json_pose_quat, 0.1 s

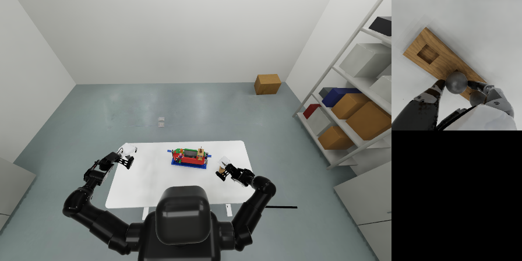R 473 -299 22, 9 -15 -99, 89 46 1, 30, tips -1 123 194, 0 172 211, -15 121 160, -37 126 155, -59 132 151. L 510 375 184, 19 -8 -98, 89 -41 20, 29, tips 6 104 200, 7 168 213, 18 115 159, 40 119 155, 62 123 151. Camera -51 -45 1141, 63 -3 -77, -3 -100 2
{"right": {"position": [0.473, -0.299, 0.022], "rotation": [0.076, 0.517, 0.852, -0.041], "gripper": 0.030, "thumb": [-0.001, 0.123, 0.194], "index": [0.000, 0.172, 0.211], "middle": [-0.015, 0.121, 0.160], "ring": [-0.037, 0.126, 0.155], "little": [-0.059, 0.132, 0.151]}, "left": {"position": [0.510, 0.375, 0.184], "rotation": [0.085, 0.836, 0.539, 0.056], "gripper": 0.029, "thumb": [0.006, 0.104, 0.200], "index": [0.007, 0.168, 0.213], "middle": [0.018, 0.115, 0.159], "ring": [0.040, 0.119, 0.155], "little": [0.062, 0.123, 0.151]}}

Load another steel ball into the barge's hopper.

{"right": {"position": [0.473, -0.299, 0.027], "gripper": 0.000}, "left": {"gripper": 0.034, "index": [0.007, 0.167, 0.213]}}
